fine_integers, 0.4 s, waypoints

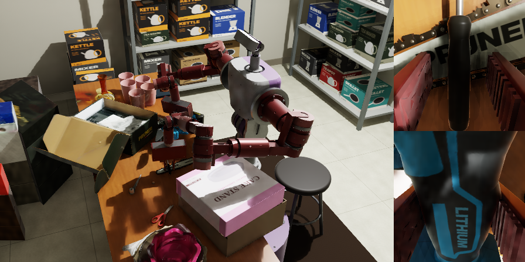R 252 -307 78, -17 -15 -97, 66 -75 0, 36. L 401 -37 21, -2 -14 -99, -99 16 -1, 34. Camera 793 1409 1256, -29 -77 -56, -94 35 0
25242,-30739,7812,28501,10705,-3242,3609,40087,-3690,2144,19652,-23110,1468,3352

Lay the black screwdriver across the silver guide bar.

25223,-30742,7783,28502,10700,-3240,1950,40129,-3472,3370,19635,-23133,1446,3418
